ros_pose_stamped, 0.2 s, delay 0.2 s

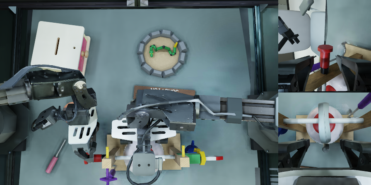R -48 -19 181, -41 -1 -91, -1 100 -1, 61. L -80 123 189, -78 0 -63, 63 4 -78, 41. Camera 2 -8 858, 12 0 -99, -1 -100 0
right_pose: {position: {x: -0.0484, y: -0.0190, z: 0.1813}, orientation: {x: 0.002, y: -0.977, z: 0.007, w: 0.212}}
right_gripper: {position: 0.0608}
left_pose: {position: {x: -0.0804, y: 0.1232, z: 0.1894}, orientation: {x: -0.627, y: -0.650, z: 0.297, w: 0.310}}
left_gripper: {position: 0.0414}

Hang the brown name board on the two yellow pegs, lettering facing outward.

right_pose: {position: {x: -0.0184, y: -0.0198, z: 0.1736}, orientation: {x: -0.098, y: -0.976, z: 0.000, w: 0.194}}
right_gripper: {position: 0.0620}
left_pose: {position: {x: -0.0533, y: 0.1643, z: 0.2260}, orientation: {x: -0.634, y: -0.648, z: 0.300, w: 0.298}}
left_gripper: {position: 0.0417}
